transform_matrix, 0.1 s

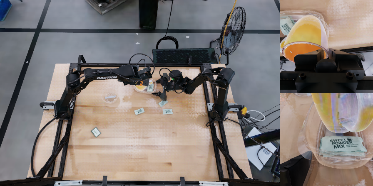R 186 -90 24, 14 85 -50, 99 -16 0, 76. L 207 39 100, 49 -5 -87, 16 99 3, 7. Camera -302 6 1020, 41 0 -91, 1 -100 0
right matrix: 0.076 0.988 0.137 0.186 0.498 -0.156 0.853 -0.090 0.864 0.004 -0.503 0.024; gripper: 0.076
left matrix: -0.857 0.155 0.492 0.207 0.152 0.987 -0.047 0.039 -0.493 0.035 -0.870 0.100; gripper: 0.007

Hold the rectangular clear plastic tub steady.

right matrix: 0.076 0.988 0.137 0.186 0.498 -0.157 0.853 -0.090 0.864 0.003 -0.503 0.024; gripper: 0.062
left matrix: -0.857 0.156 0.492 0.206 0.152 0.987 -0.047 0.039 -0.493 0.035 -0.869 0.096; gripper: 0.030
